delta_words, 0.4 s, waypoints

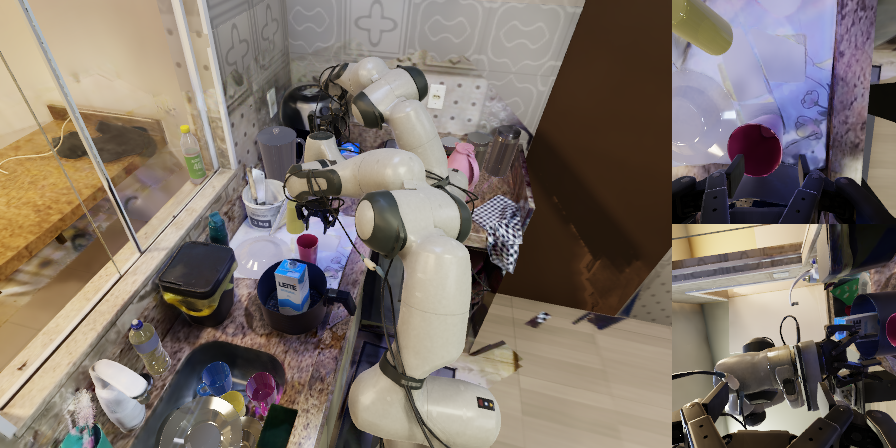R -44 659 1131, -25 0 -97, 13 99 -3, 89. L -63 858 946, -7 100 2, 96 7 -25, 58. Camera 1031, 0 66 75, 100 0 0

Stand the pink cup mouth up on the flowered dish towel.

R right 0 tipaway 0 L up 2 near 2 tipaway 0 close 1
